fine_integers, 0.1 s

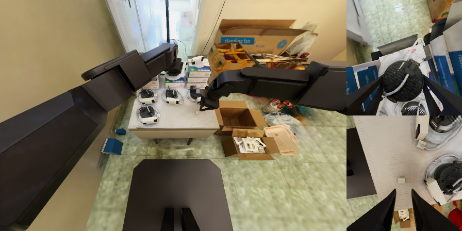R 512 -120 56, 5 26 -96, 98 -18 0, 34. L 773 31 72, 40 -10 -91, -26 -97 -1, 77. Base. Camera 221 27 463, 51 0 -86, 0 -100 0
51166,-11965,5570,-22749,-18906,-3060,3355,77250,3097,7247,30006,-4017,6516,7656,0,0,0

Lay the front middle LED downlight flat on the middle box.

50844,-11919,5286,-22702,-18888,-2972,3414,77286,3016,6798,30006,-4017,6516,7111,0,0,-2
